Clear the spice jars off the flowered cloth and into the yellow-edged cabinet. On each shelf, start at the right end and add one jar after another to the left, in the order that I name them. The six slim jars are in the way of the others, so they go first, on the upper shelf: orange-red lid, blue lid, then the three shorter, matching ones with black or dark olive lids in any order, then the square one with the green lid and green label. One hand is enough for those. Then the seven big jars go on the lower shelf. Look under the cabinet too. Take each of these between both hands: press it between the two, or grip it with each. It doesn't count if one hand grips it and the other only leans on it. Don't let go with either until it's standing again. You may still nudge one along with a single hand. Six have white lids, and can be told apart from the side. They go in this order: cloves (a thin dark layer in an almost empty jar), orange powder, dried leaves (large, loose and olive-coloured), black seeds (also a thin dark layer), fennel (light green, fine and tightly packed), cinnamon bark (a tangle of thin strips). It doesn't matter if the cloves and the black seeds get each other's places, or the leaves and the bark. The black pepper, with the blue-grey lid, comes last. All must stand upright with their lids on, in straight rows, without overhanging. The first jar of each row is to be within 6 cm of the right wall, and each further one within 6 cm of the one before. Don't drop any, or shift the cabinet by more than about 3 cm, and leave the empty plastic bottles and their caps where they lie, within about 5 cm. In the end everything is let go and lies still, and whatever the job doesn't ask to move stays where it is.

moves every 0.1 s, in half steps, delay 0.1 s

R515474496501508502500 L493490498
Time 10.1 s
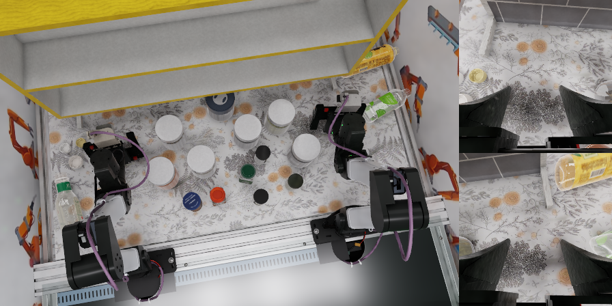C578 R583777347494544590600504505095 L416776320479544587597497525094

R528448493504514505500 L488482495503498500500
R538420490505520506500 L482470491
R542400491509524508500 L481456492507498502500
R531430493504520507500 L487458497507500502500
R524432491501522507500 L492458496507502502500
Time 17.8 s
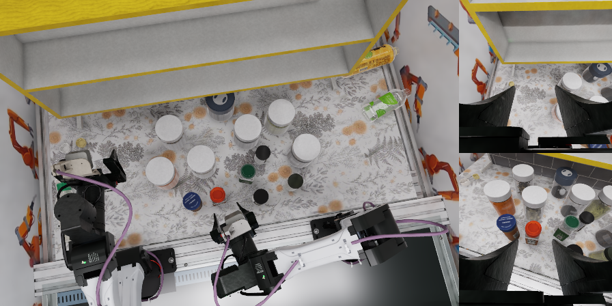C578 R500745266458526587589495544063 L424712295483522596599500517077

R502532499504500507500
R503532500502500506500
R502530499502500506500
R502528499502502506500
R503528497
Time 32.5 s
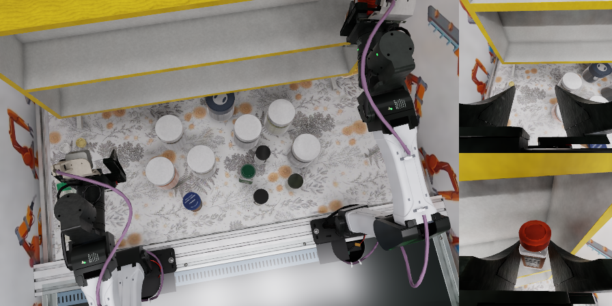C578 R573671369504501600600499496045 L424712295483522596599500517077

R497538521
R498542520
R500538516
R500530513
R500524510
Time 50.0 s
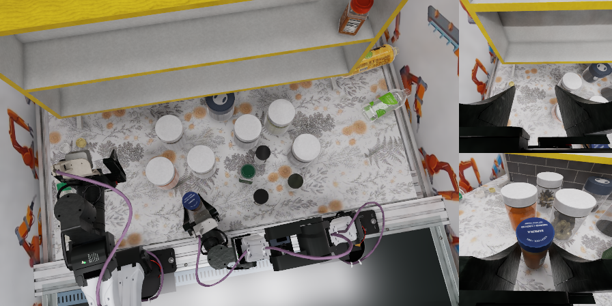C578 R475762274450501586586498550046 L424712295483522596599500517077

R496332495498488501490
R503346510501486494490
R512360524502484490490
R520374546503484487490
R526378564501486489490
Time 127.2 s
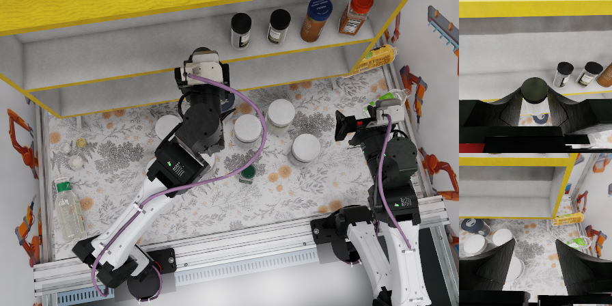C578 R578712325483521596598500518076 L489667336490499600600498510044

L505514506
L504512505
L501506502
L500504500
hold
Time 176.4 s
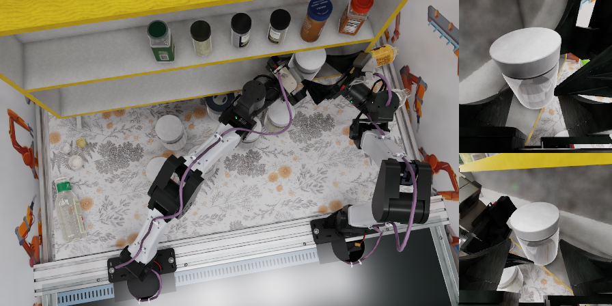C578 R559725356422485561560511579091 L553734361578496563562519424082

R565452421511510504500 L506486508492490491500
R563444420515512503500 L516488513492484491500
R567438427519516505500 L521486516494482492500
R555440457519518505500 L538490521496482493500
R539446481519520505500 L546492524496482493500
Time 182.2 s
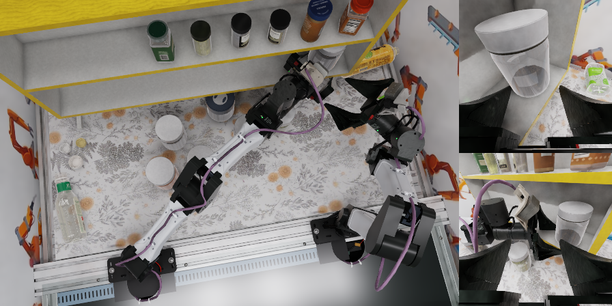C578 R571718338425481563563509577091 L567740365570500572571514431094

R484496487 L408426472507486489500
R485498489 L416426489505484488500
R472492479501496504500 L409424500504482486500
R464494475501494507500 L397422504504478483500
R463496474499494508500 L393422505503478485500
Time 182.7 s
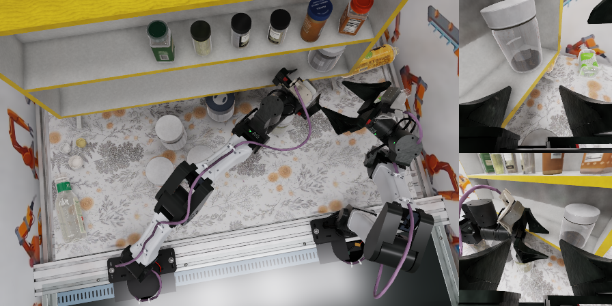C578 R567717335423480560560507579091 L558741354571503570569516430094

R459492472499496511500 L384422510503474485500
R453486468500498513500 L375420517503472485500
R451486468499498514500 L372420520503470485500
R449492472496498514500 L367420518501470486491
R449500479493500514500 L366418517501468486491
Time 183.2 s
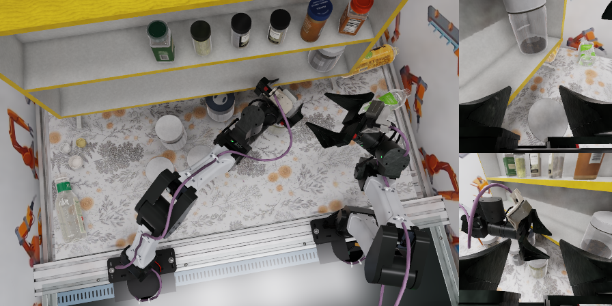C578 R556715325418476552553505585091 L544741347569507572571513431092

R449506482493502514500 L366418514501468486494
R447508486493504511500 L367416508501466486493
R446512490495506509500 L367414505503466485493
R445514496494506508500 L366412504504466486495
R468514508494510505500 L396400515510468484500
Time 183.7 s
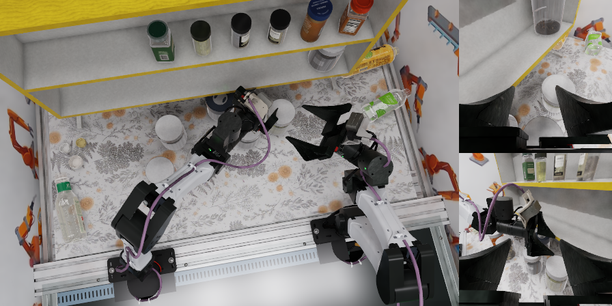C578 R542715316415471545545507589091 L527744341563516576576509435079

R492510519495514504500 L426378527520472481500
R507506525497516503500 L450368533526476478500
R482510512497510503500 L427370521523474478500
R481510508497508503500 L430372521523474478500
R485510507497506503500 L434370523525474480500
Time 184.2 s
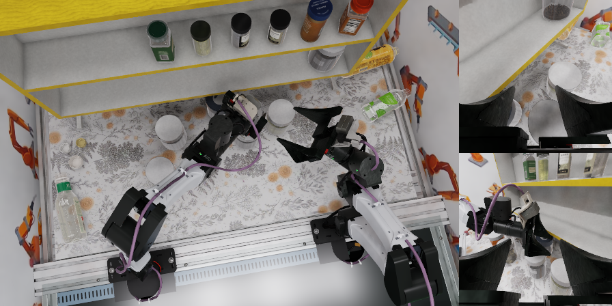C578 R537716315416470546546509589091 L520746339560521577578507438078

R502510519496510501500 L448366535529476479500
R479512509496508501500 L425370522525474480500
R479512509496506501500 L425374522525474480500
R483514511496506501500 L431372526525474480500
R499514521494510499500 L447368533528476480500
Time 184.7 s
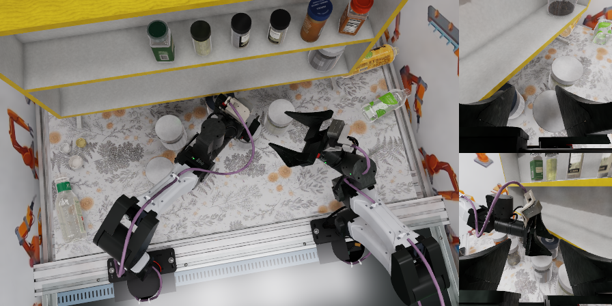C578 R533717313416469544544508589091 L515744337558522578580506440078

R477518513496508501500 L428374520523474481500
R479514509496506501500 L428376520524474483500
R482514510496506501500 L434372523528474480500
R497504515498510501500 L444372530528476480500
R472510507498508501500 L423378519523472481500
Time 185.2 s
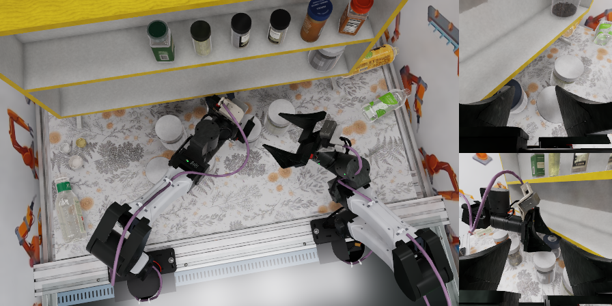C578 R530718313416470545544510589091 L512742335557523579581505441078

R471510503498506501500 L423378519524472483500
R479510507497506500500 L428376523526474481500
R474506509501510502500 L420370519526472481500
R449510501500508500500 L398376508522470482500
R453510500500508500500 L404378509523470484500
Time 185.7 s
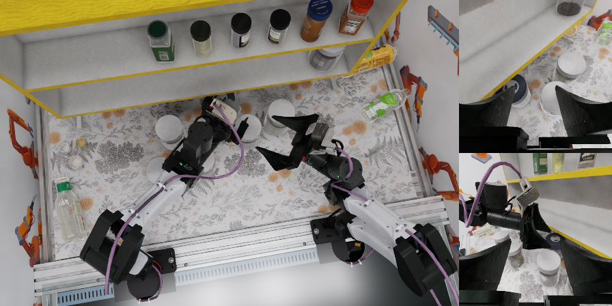C578 R524721311415472545544511589091 L506741333554524581583504444078

R478496511504510502500 L427376518527474483500
R497480521508514506500 L447386520527478483500
R471482508507512505500 L426392514523474484500
R442486493505512503500 L401384506521470485500
R448484493505510503500 L407376509524472485500
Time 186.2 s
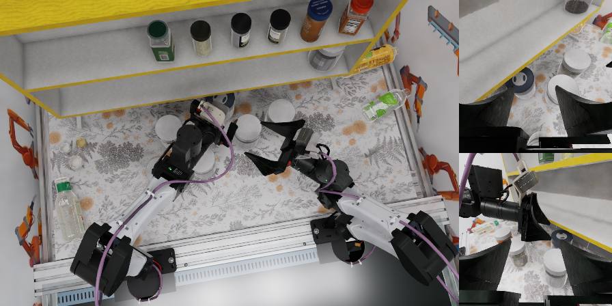C578 R517725308414476545544511589091 L498739331550526583585503447078

R476472512508512506500 L429376514527476483500
R473470517506516508500 L425386510524476485500
R468470511506514508500 L425398510523476487500
R444474494505514506500 L407388504523472487500
R436474485507516505500 L401378499524472485500
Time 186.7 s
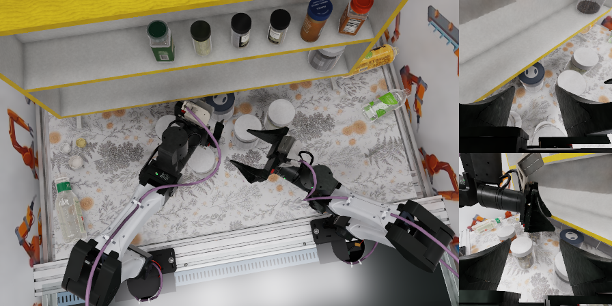C578 R508728304414479546545510589091 L489735329545527585588503453078

R451472494506516508500 L417384503525476487500
R451472497505518506500 L413386499524476488500
R465470505506518508500 L430398500522480489500
R448472491505518506500 L415396495522478489500
R438478478504520505500 L409390490524476488500
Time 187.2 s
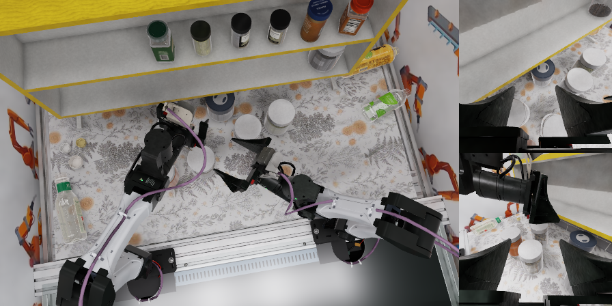C578 R498728299415481549548508587091 L479731327539528588591502459078

R428484469503522503500 L399386484524474488500
R446482482503522503500 L416392489525476490500
R453486484503524503500 L416398483524476491500
R451490481501528502500 L415402479522476492500
R437498464500526500500 L403400473523472494500
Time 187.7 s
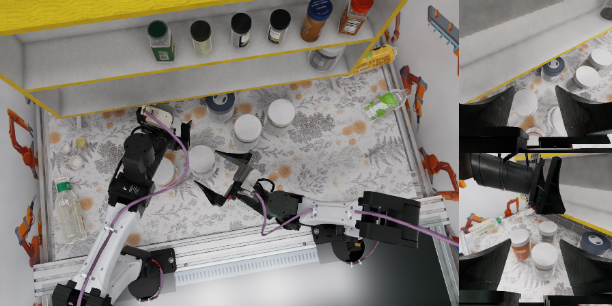C578 R486729290418483554554505584091 L467727324532529590594501467078

R449498472500522500500 L417400478525476493500
R457506476499526498500 L419404474526476494500
R456514474500530497500 L415410469523474494500
R444524460498530494500 L406410461523470497500
R456524466499526496500 L421408467525474495500
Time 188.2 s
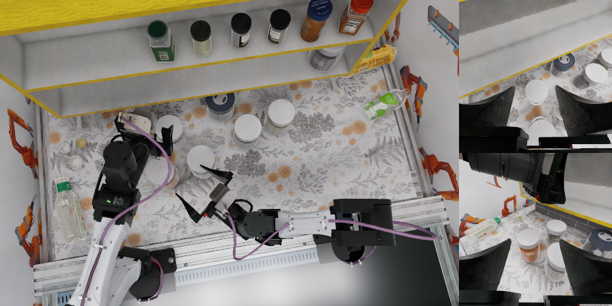C578 R475731281423486562562502578091 L455724318523530592597500476078

R464534478498528494500 L423410463526472497500
R465548482498532491500 L419416458524470498500
R456564474498532488500 L407416450524466498500
R467554475498526491500 L422416458526470500500
R477564491498526491500 L429420457526472500500
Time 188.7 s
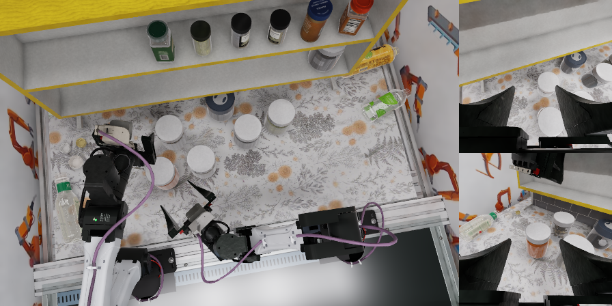C578 R466739274431491572572497569091 L443721311512530594599499487078

R483572504498528491500 L433426456524472501500
R477590506498528488500 L424428451524466501500
R483578501500522490500 L436424460525472502500
R487578506498520491500 L441426460525472502500
R489572509499518493500 L444430463525472502500
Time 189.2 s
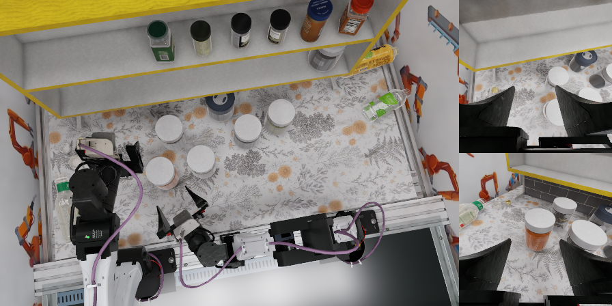C578 R463752274441496581581491558091 L435720304502531595600499498078

R487576513498518494500 L444428463525472502500
R490574513498516494500 L446426466527472504500
R493564514499514496500 L453426471527474504500
R493554514499514498500 L458426475528478506500
R494550515497512500500 L457426476528478506500
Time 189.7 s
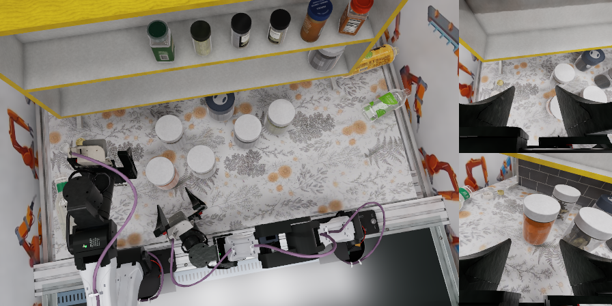C578 R461762275447499584584486553091 L430720300496533594600499505078

R496546517497512500500 L458426477528478506500
R498542517498510501500 L464426481528480506500
R496542514498510501500 L466426481529482507500
R497544513497508500500 L466424481529480507500
R496542514497508500500 L466424481529480507500
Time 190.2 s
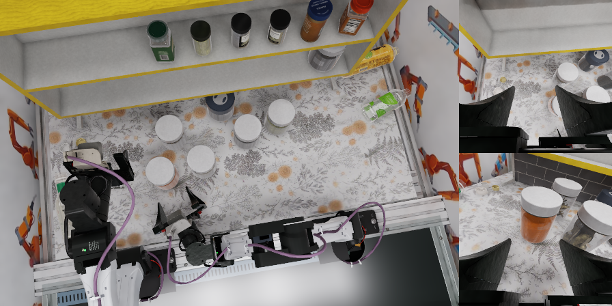C578 R461767276449500586585485550091 L428720298492533594600498509078

R497536513498508501500 L468424483529482507500
R496536511498508501500 L467424485529482507500
R498534507497506500500 L467424485529482507500
R498528507498506501500 L471424487529482507500
R498524507498506501500 L471424487529484507500
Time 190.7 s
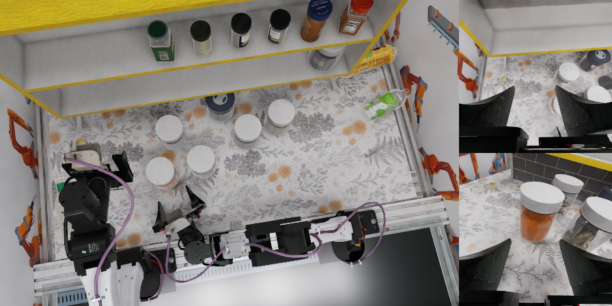C578 R461769277451500587586484549091 L427721297491533594600498510078

R498524507 L471424487529484507500
R499522506 L474428490526484507500
R501516504 L482440497522488508500
R501506502 L487452503517492504500
L493462504513496503500
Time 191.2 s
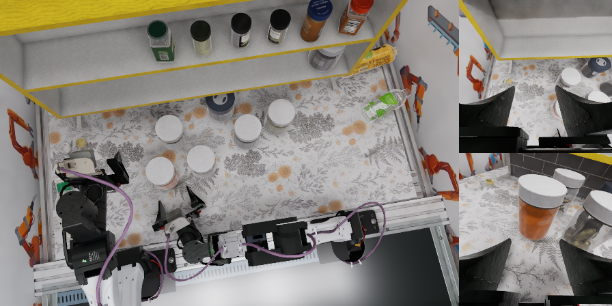C578 R461772278453500588587484547091 L425715295485526596599499515078

L497472503508498504500
L498486501
hold
hold
hold
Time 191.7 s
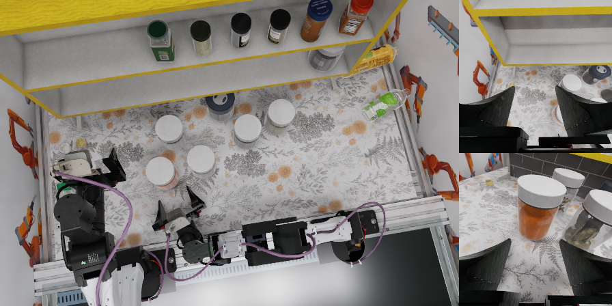C578 R461772278453500588587485546091 L423711296483521596598500518078

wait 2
R491506515
R483512530
R484512528
R483514530
R479514522500494497500
R476510512500492500500
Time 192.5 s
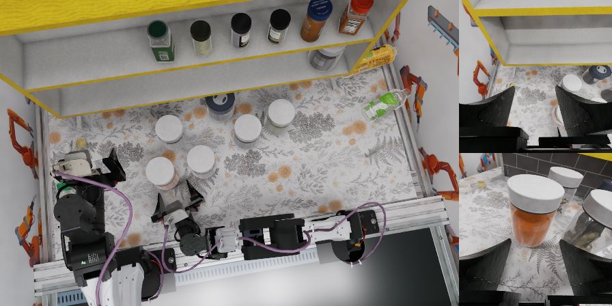C578 R460773284457500590589486543091 L423711296483521596598500518078

R480510511500490497500
R484508508500490497500
R482508510500490497500
R482508510500492497500
R480508511502492496500
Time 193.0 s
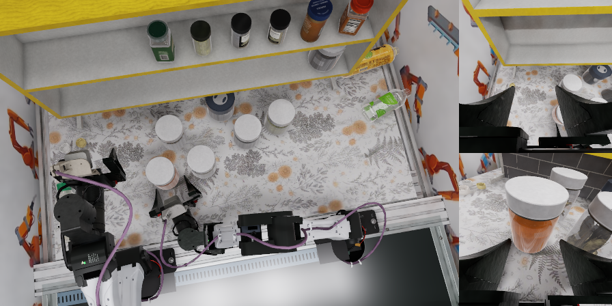C578 R458774287456500590589487543091 L423711296483521596598500518078

R480508511501492494500
R482508510501492494500
R482508510501492494500
R484512506501492492500
R487514500501492492500
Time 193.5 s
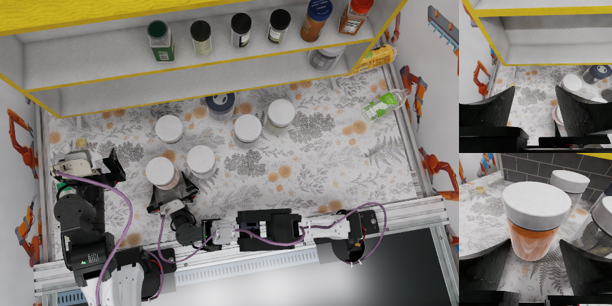C578 R456773290457499590590489543091 L423711296483521596598500518078

R490516498501492492500
R492514496501492492500
R492512496501492492500
R491512495501492492500
R492512496501494492500
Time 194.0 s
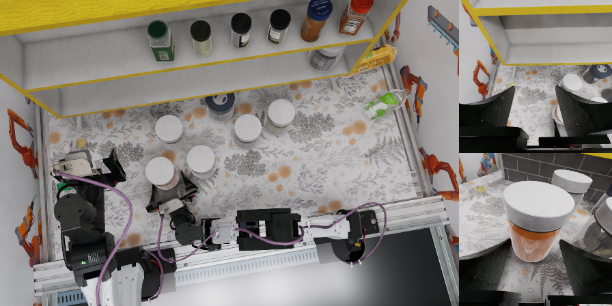C578 R456774290456499590589488544091 L424711296483521596598500518078

R496508498501496494500
R497506500
hold
hold
hold
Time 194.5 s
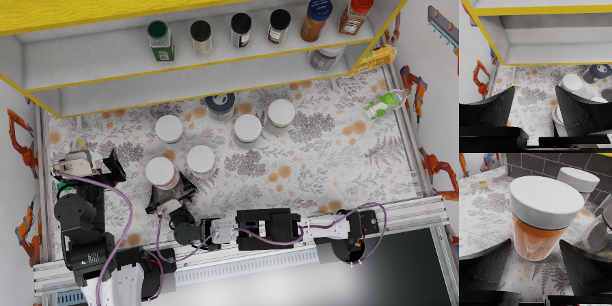C578 R455775289453500588587485546091 L424711296483521596598500518078

hold
R501498502500500500475
R500498500500500500475
R500498500500500500485
R500498500500500500486
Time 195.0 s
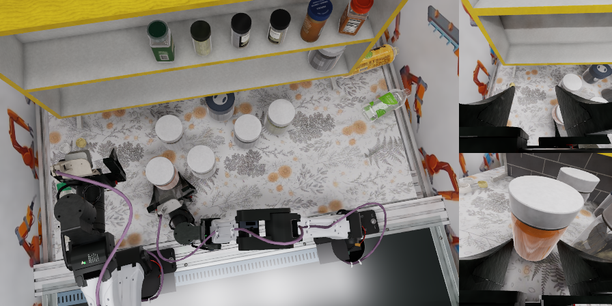C578 R455775290453500588587485546081 L424711296483521596598500518078

R500498500500500500486
R500498500500500500486
R500502500
R500504500
R487504503501496502490
R474504506501492502490
R452502511501480502490
R437502515500470500490
R426502517500458500490
R421502513500452500490
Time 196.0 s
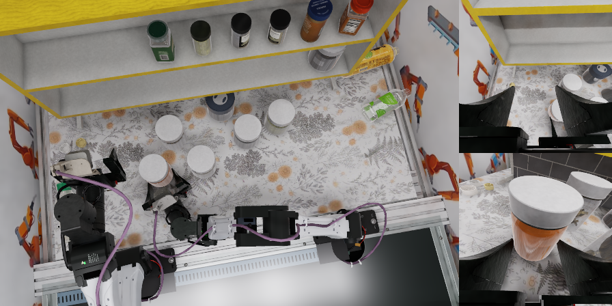C578 R449775292447500585584485552081 L424711296483521596598500518078

R440502503500460500490
R443502497500456500490
R445502493501456502490
R451502491501460502490
R454502491501460502490
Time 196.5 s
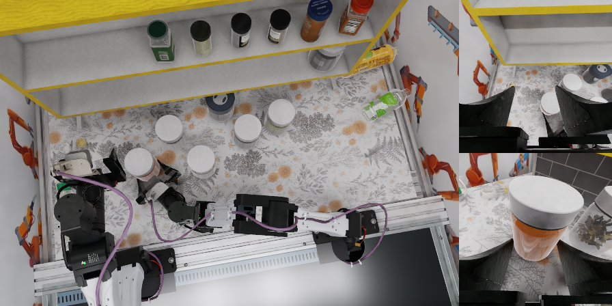C578 R439775297430500571570485570081 L424711296483521596598500518078

R460502489500462500490
R461502488500462500490
R469502487501468502490
R470502486501470502490
R473502486501470502490
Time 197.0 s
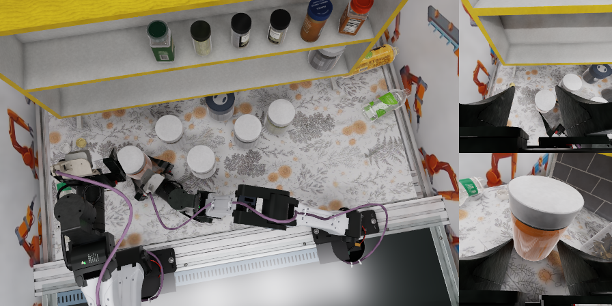C578 R434775298418501557556485581081 L424711296483521596598500518078

R471502487501468502490
R473502489501468502490
R477504488501474502490
R486502486501482502490
R490504485501488502490
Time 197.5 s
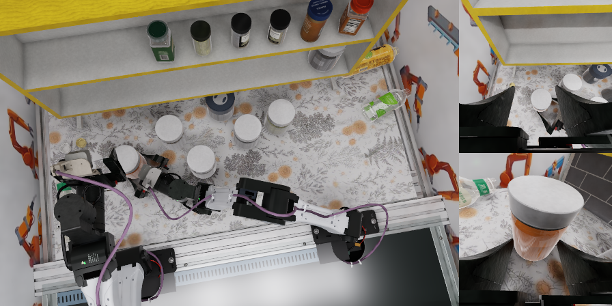C578 R430775299411501545544486589081 L424711296483521596598500518078

R493504485501492502490
R493504485501494502490
R493504485501494502490
R495504488
R498502491
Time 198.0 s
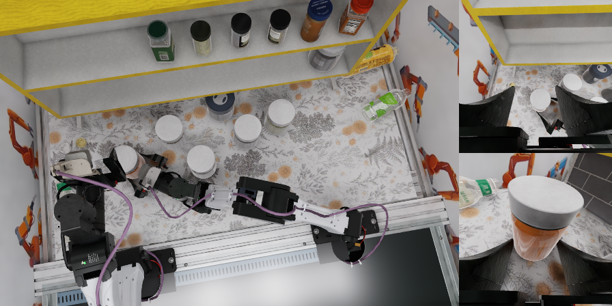C578 R429775299410500543542486590081 L424711296483521596598500518078

R499502493
R499502493
R501502494
R501502494
R500504497
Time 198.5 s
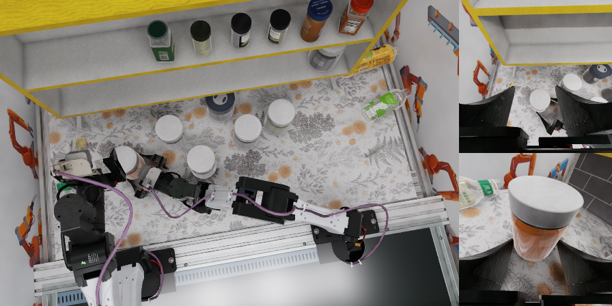C578 R429775299409500542541486590081 L424711296483521596598500518078

R500504497
R502504496
R500504497
R500504497
R500502497
hold
R500502497
R500502497
R500502497
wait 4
L497518500488512502500
L494538499478524505500
L491548492472536507500
L495552491469546507500
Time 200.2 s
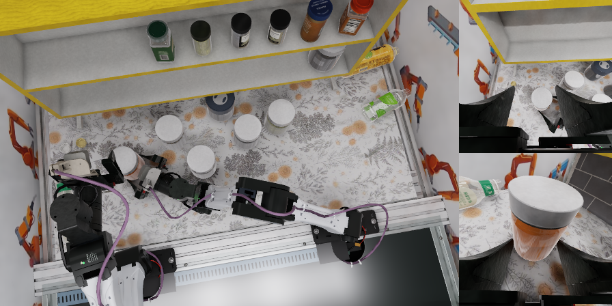C578 R429775298409499542541486590081 L421713295485525596599503515078

L500550484475554505509
L502546477481560502509
L504542473490562500510
L510538471496564498505
L518540472502562496500
